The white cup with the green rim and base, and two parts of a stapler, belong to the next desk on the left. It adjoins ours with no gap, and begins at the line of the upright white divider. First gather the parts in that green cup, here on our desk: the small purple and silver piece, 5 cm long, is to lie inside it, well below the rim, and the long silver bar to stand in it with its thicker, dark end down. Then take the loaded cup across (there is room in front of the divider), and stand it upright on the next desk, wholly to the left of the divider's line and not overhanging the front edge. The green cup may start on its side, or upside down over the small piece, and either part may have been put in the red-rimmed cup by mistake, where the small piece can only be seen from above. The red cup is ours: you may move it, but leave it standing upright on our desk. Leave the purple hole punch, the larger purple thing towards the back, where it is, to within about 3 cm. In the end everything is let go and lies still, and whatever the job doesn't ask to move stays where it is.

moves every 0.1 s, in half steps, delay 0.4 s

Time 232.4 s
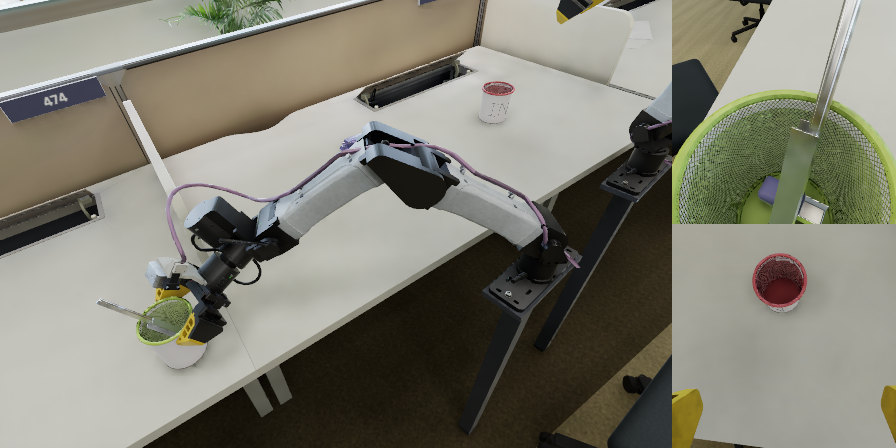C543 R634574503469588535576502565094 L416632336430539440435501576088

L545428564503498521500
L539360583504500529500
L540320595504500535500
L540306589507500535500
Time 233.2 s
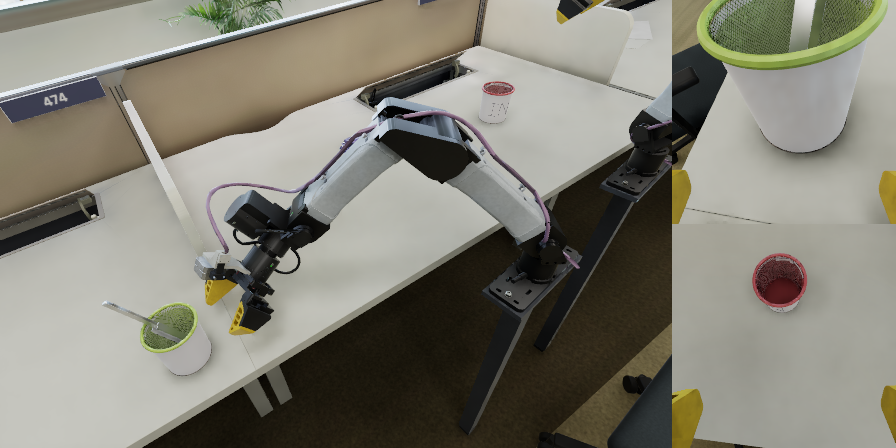C543 R634574503469588535576502565094 L436633347436546438436513575094

L504438527509500518500
L499450523509500518500
L496450523509500518500
L493448523507500519500
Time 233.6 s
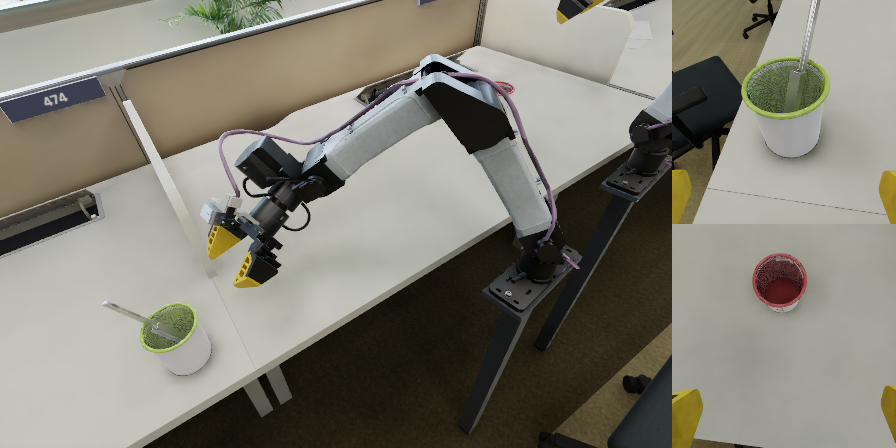C543 R634574503469588535576502565094 L440616353434542438435509575094

L493446523509502521500
L490446521507502519500
L492454512506500518500
L492472504504500511500
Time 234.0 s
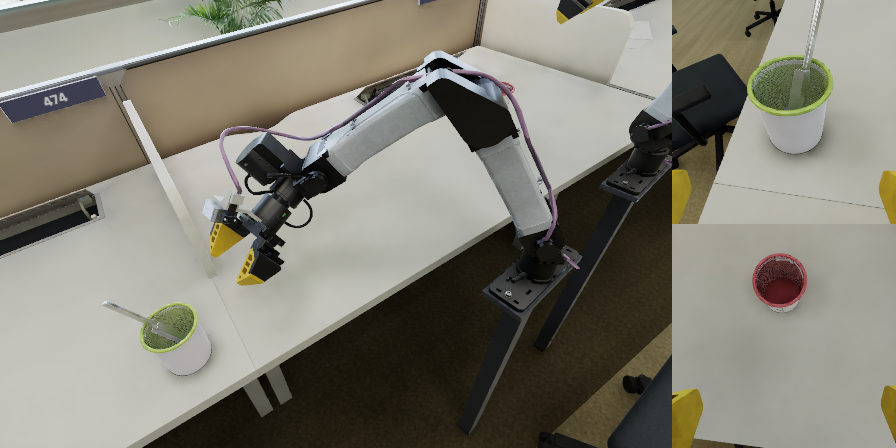C543 R634574503469588535576502565094 L441617354435543437435510575094

L492488501502500507500
L493496502
L493496502
L494498500
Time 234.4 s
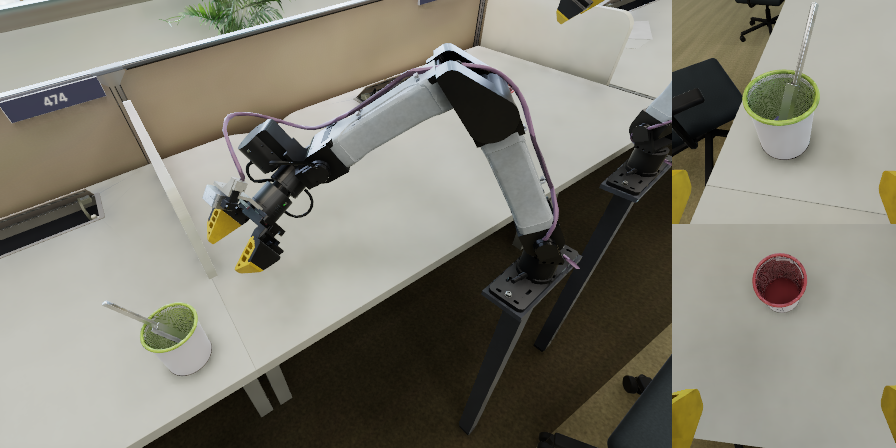C543 R634574503469588535576502565094 L441611356432540439434503575094

L496500502
L497504500
L500506500
L500506500
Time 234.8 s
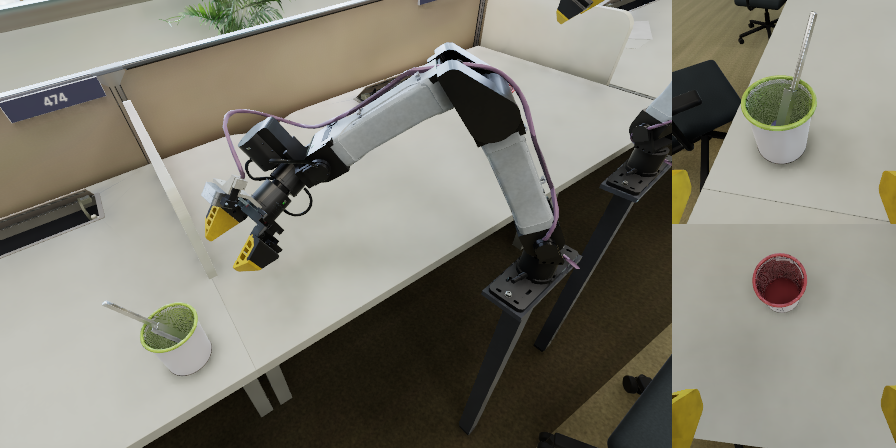C543 R634574503469588535576502565094 L440610356431539439434502575094

L500506500
L500506500
L500506500
L500506500
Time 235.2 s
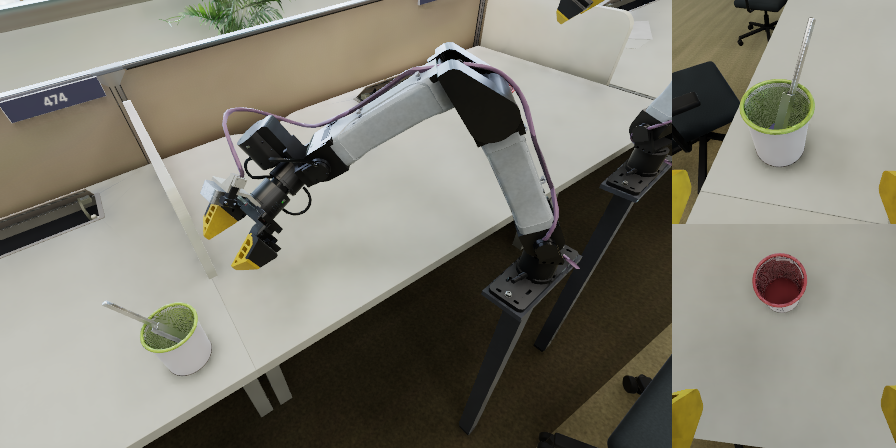C543 R634574503469588535576502565094 L440609356431539439434501575094

L500506500
L500506500
L500506500
L500506500
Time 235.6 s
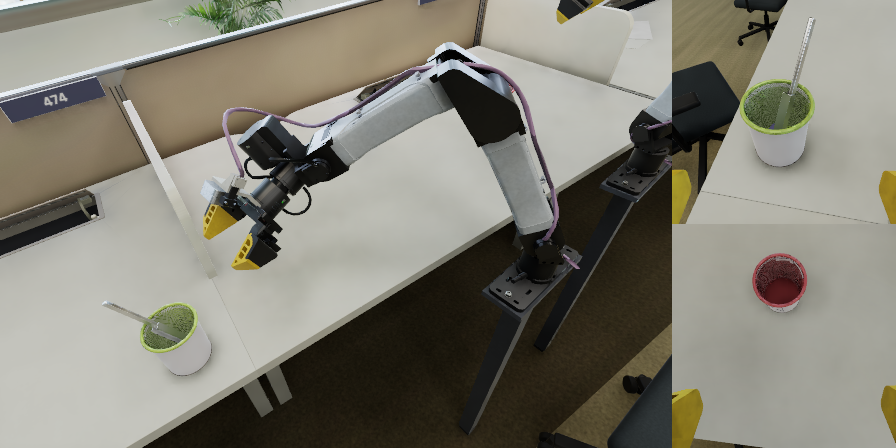C543 R634574503469588535576502565094 L440609356431539439434501575094

L500506500
L500506500
L500506500
L500504500
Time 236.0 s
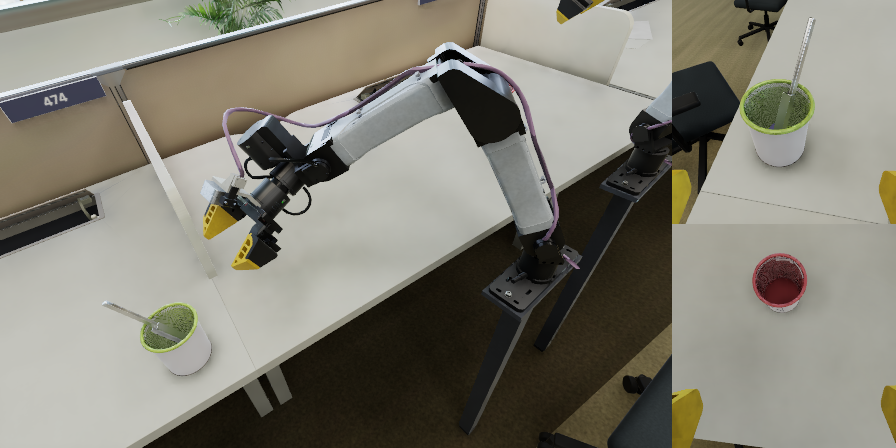C543 R634574503469588535576502565094 L440609356431539439434501575094

L500504500
L500506500
L500504500
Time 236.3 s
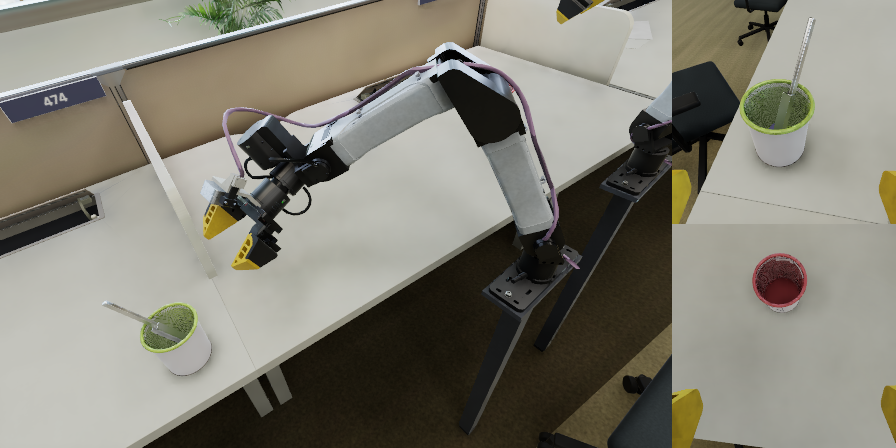C543 R634574503469588535576502565094 L440609356431539439434501575094

L500504500
L500504500
L500504500
done
